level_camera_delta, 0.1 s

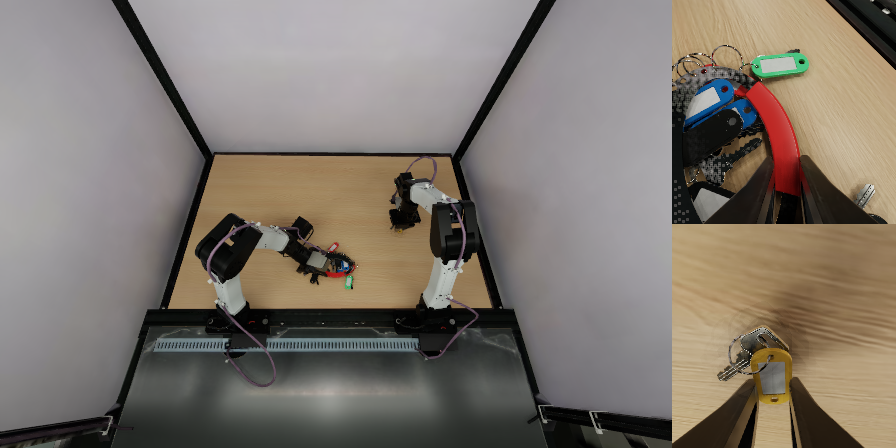R 249 917 512, 0 100 -2, 99 0 14, 21. L -34 936 340, 70 64 -32, -42 0 -91, 17. Camera 950, 0 87 50, 100 0 0

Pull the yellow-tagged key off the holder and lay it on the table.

R499514504502500501479 L500500500500500500483
